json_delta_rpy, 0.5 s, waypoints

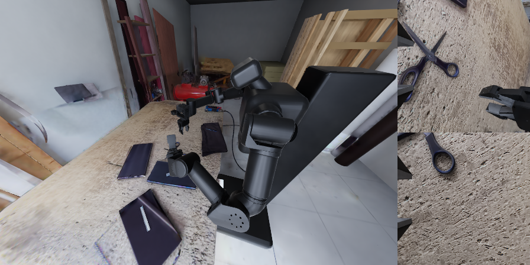R 460 -116 118, 0 0 -100, -43 -90 0, 49. L 434 123 126, 38 -71 -59, -88 -47 0, 49. Camera 145 573 700, 21 -76 -62, -96 -27 0

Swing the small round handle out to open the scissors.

{"done": true}
